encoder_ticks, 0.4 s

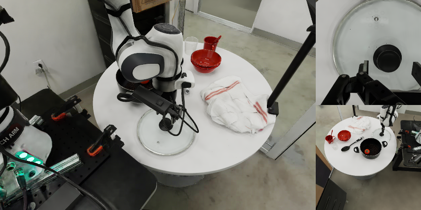R joints -15 36 -6 -140 11 174 -27, 396 -181 99, -2 -2 -100, 6 100 -2, 70. Camera 66 -430 648, 49 43 -76, 62 -78 -4
1877,2463,1980,453,2172,4026,1735,70

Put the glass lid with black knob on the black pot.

1848,2466,2007,459,2173,4027,1716,70
